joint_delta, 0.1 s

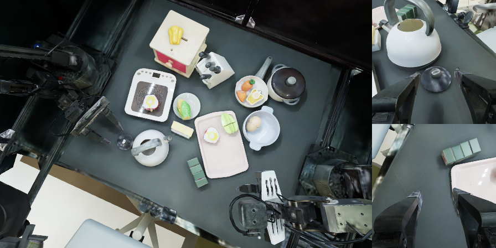R joints 29 -22 43 -2 35 4, -167 -172 159, -26 47 -84, 88 47 -1, 41. L joints -80 24 82 -60 -82 -14, -153 251 51, -29 -91 -29, -95 30 -1, 47. Camera -120 8 721, 14 6 -99, 40 -92 0

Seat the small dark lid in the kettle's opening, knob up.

R503504500502500499501 L493495494481509509499
